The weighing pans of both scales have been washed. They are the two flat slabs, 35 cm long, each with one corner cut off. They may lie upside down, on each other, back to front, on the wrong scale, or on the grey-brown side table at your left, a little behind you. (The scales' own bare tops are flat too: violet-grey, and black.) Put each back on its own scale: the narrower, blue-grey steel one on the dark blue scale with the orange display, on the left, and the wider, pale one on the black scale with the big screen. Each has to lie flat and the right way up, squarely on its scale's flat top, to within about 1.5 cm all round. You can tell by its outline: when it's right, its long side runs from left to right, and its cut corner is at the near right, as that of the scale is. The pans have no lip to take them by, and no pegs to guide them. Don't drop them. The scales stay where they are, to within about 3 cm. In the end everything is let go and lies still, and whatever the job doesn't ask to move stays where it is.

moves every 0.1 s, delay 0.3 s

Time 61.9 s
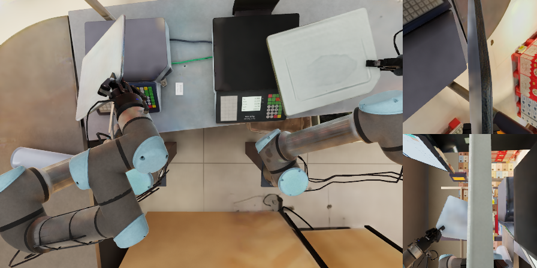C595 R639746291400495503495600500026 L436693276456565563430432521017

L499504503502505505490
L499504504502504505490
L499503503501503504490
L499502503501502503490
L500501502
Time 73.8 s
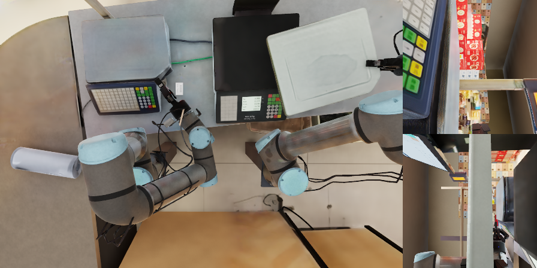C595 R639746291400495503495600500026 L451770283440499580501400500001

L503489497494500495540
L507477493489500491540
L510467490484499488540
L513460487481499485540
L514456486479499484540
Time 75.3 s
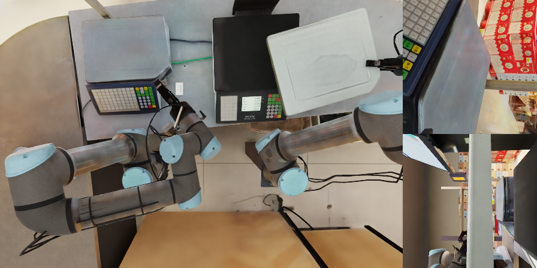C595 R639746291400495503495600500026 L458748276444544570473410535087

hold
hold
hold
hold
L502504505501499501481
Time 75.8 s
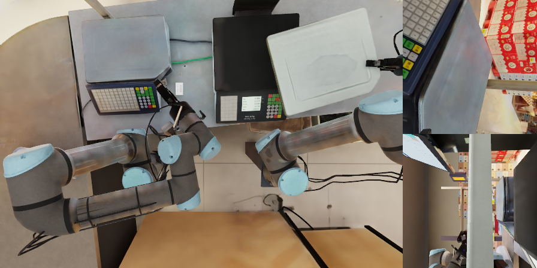C595 R639746291400495503495600500026 L458747276445545570472411536088

L503507509501499501481
L505511514501498502481
L505513516502498502490
L505514518502498502493
L505515519502498502500
L505513517501498502500
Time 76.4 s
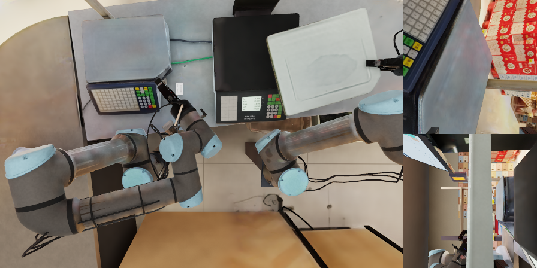C595 R639746291400495503495600500026 L459748277444545570472410535072

L505513517501498502481
L505514517501498502481
L506514517502498502481
L506514518502498502490
L506515518502498502493
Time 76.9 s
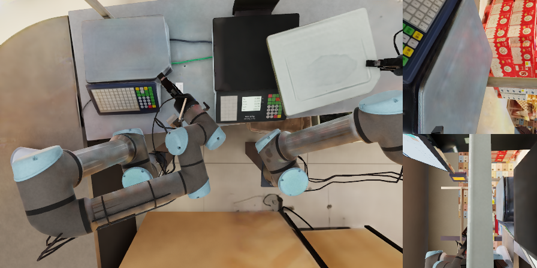C595 R639746291400495503495600500026 L460752283441542569473409532069

L506515519502498502500
L505513517
L506513517501498501480
L506513517501498501480
L506513517502498502480
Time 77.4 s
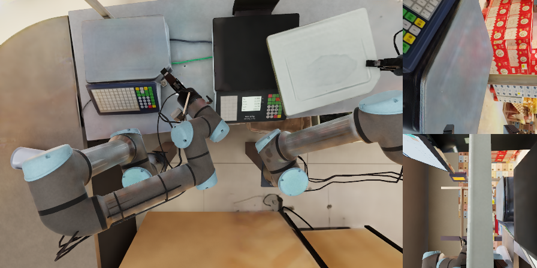C595 R639746291400495503495600500026 L462756288439540568474408530050

L506514518502497502490
L506514519502497502492
L506515519502497502500
L505513517
L506513517501498502481
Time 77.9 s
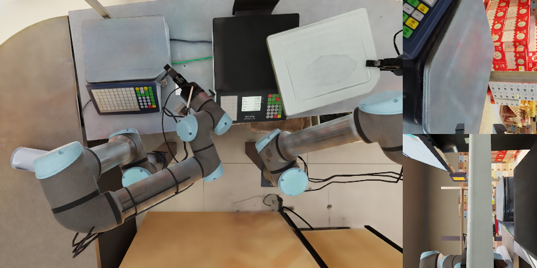C595 R639746291400495503495600500026 L464760293437538568475407528030

L506513517502498502481
L506514517502498502481
L506515518502498502490
L506515518502498501492
L506515519502498501500
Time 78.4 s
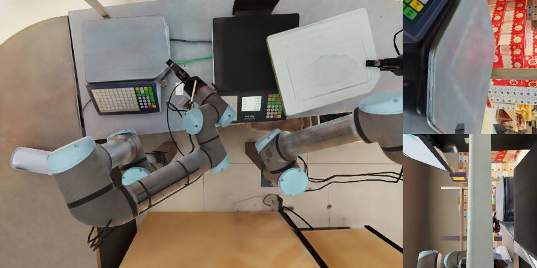C595 R639746291400495503495600500026 L465764298434535566476406526024

L505513517
L505514516501498501490
L505515516501498502490
L505516516501498502490
L505517517
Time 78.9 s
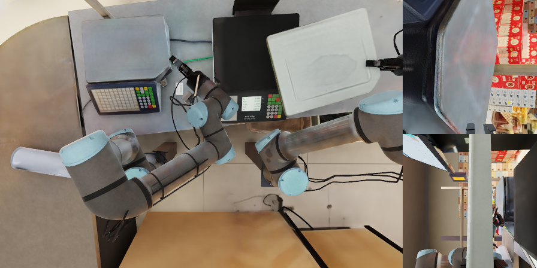C595 R639746291400495503495600500026 L467769304432533566476406523011

L504515514
L503516512
L501518510
L501516508
L500518507
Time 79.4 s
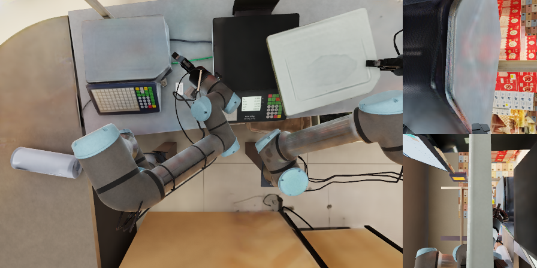C595 R639746291400495503495600500026 L468773308431532565477405522001

L498520507
L498517506
L495514503
L492510500
L489506497
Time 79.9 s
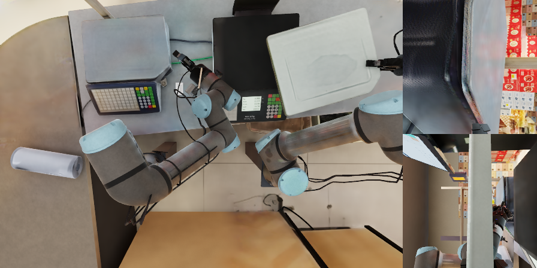C595 R639746291400495503495600500026 L469778311431531565477405522001

L487503496
L487500494
L488497494
L490496493
L491496493
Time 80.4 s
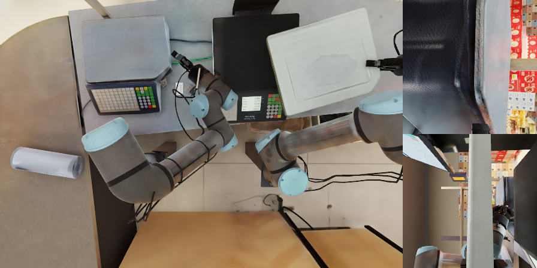C595 R639746291400495503495600500026 L466781311431531565477405522001

L494496495
L496496496
L501492496
L505489496
L510482495
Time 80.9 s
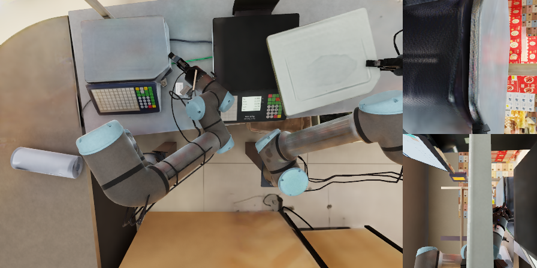C595 R639746291400495503495600500026 L463780309431531565477405522001

L514475494
L512479495
L509484496
L506490498
L504495499
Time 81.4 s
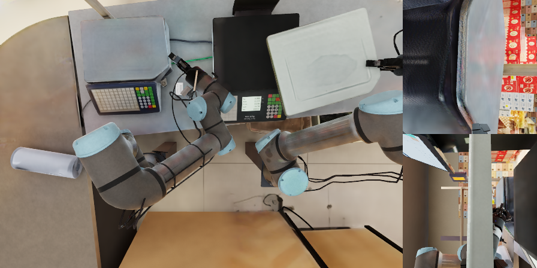C595 R639746291400495503495600500026 L465776308430531565478405522001

L502497499
L502499499
hold
hold
hold
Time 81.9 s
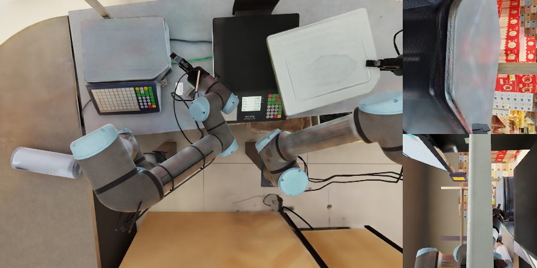C595 R639746291400495503495600500026 L466773308430531565478405522001

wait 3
L504483489498499497540
L508465477495499494540
L512448467492499492540
L515437459491500490540
L517432455490500489540
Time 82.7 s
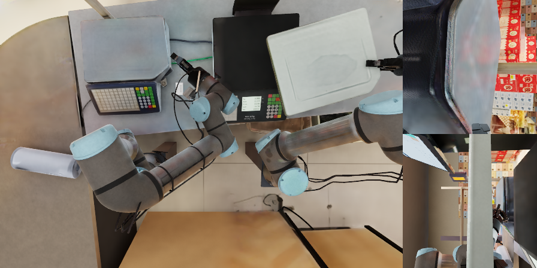C595 R639746291400495503495600500026 L467772307431532564477405522001

L517429453489500489540
L513446464491500491540
L508462475494500494540
L504479486496500497538
L502489493498500498524
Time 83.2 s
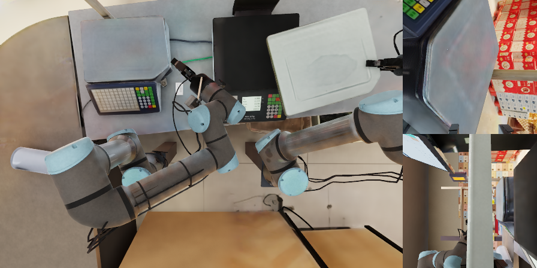C595 R639746291400495503495600500026 L472754295434545561467410530045

L501495497499500499511
L500498498500500500508
hold
hold
hold
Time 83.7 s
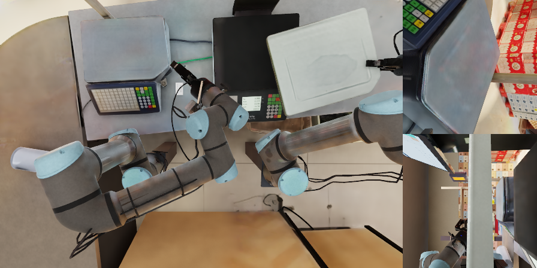C595 R639746291400495503495600500026 L473747290436550559463413534087

hold
hold
R495504503
R481513509500503500490
R461525516499506499490
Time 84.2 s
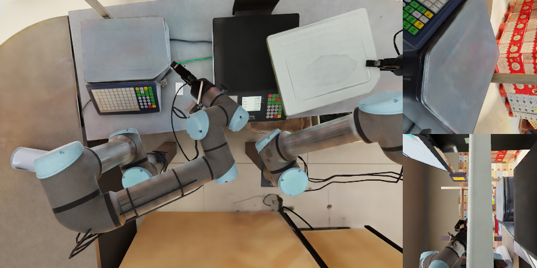C595 R639746291400495503495600500026 L473746290436550559464413534088

R437538523499510498490
R417548525499512497490
R404553524500514497490
R400553519500514497490
R407547513500513497490
R425536507500511497490
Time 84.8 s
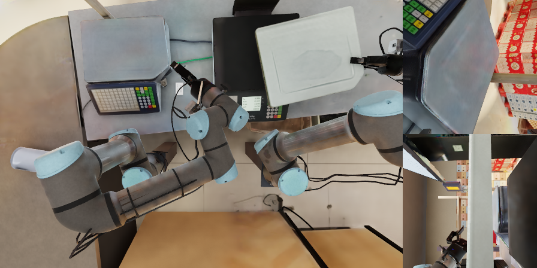C595 R626754296401497510497600499026 L473747290436549559464413534088

R449524503500507498490
R469514501500504499490
R484507501
R492503501
R496501501
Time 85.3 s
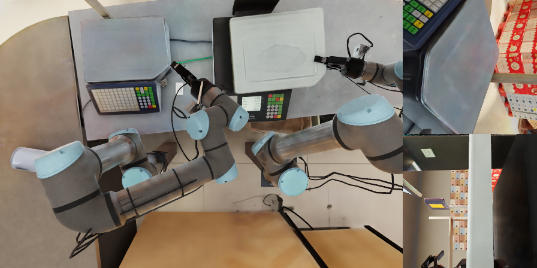C595 R601767300403499522499600500026 L473747290436549559464413534088

hold
hold
hold
hold
hold
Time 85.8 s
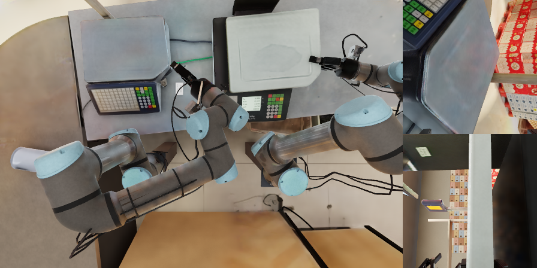C595 R598768300403499524499600499026 L473747290436549559464413534088

hold
R500504502
R499508505500501500490
R498513508
R497516509
R498516507
R498516505
R499515503
R499515502
R499514501
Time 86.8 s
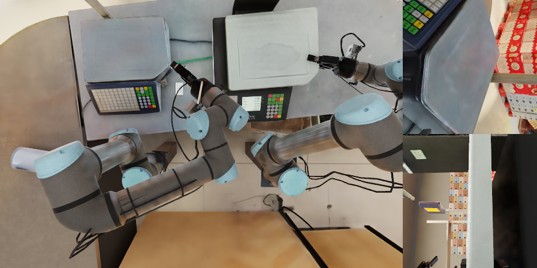C595 R598772302403500524500600500026 L473747290436549559464413534088

R500514501
R500511500500501500525
R500508500500501500525
R500505500500500500525
R500504500500500500525
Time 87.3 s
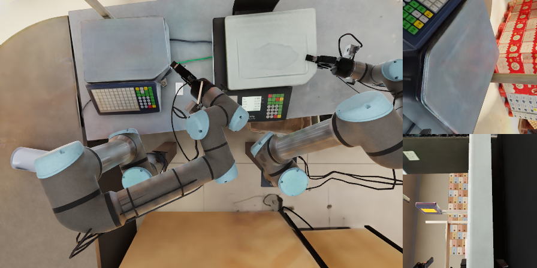C595 R597775302403500524500600500026 L473747290436549559464413534088

R501503500500500500524
R501502500500500500508
hold
hold
hold
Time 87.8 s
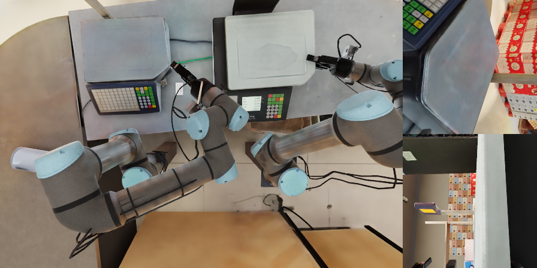C595 R597777302403500525500600500050 L473747290436549559464413534088

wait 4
R504501503500500501500
R509502507500500502500
R512503509501500503500
R515504511501500504500
R517504512501500504500
R516504512501500504500
R517504513501500504500
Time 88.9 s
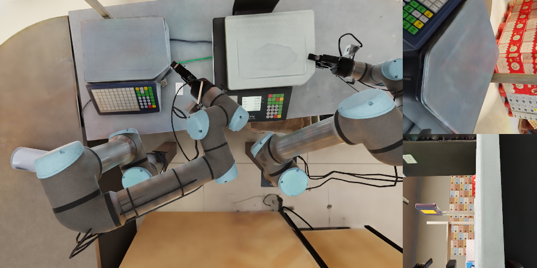C595 R599778304403499525499600500050 L473747290436549559464413534088

R517505513501500505500
R517504513501500504500
R516506513501500505500
R516507514501500505500
R514507513501500504500
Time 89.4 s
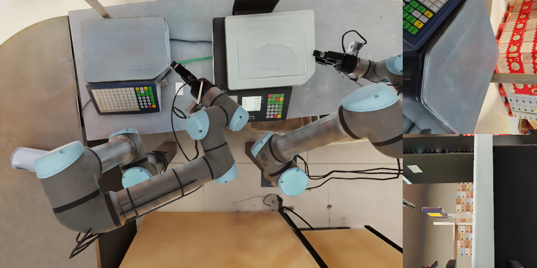C595 R604779307403495525495600501050 L473747290436549559464413534088

R513510513501500505500
R511512514501500505500
R510512513501500504500
R507510510501500503460
R504507507501500502460
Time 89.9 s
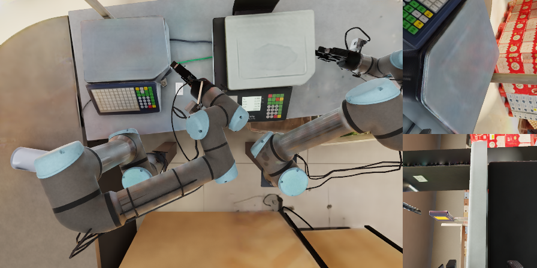C595 R609781311404489525490599502050 L473747290436549559464413534088

R501504505500500501460
R500502503
R499501502500500501460
R499501501500500500474
R499501501500500500488
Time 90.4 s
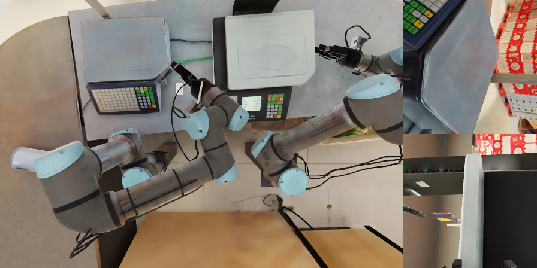C595 R611783314404486525487599503033 L473747290436549559464413534088

R499501500500500500489
hold
hold
hold
hold
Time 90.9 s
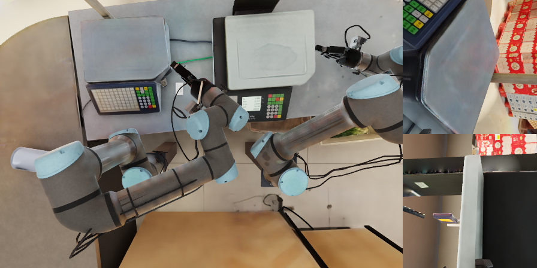C595 R611783314404486525486599503000 L473747290436549559464413534088

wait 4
R495498500
R490497500
R485494500
R481492501
R479491500
R479490500
R478489500
R478489500
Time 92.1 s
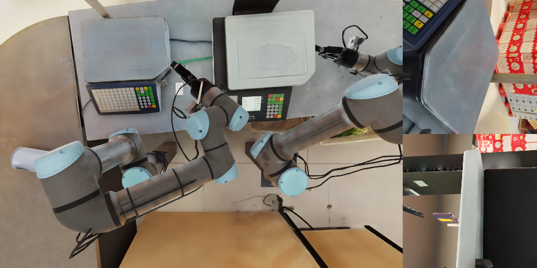C595 R608783314404486525486599503000 L473747290436549559464413534088

R478489500
R478489500
R478488500
R478489500
R482491500
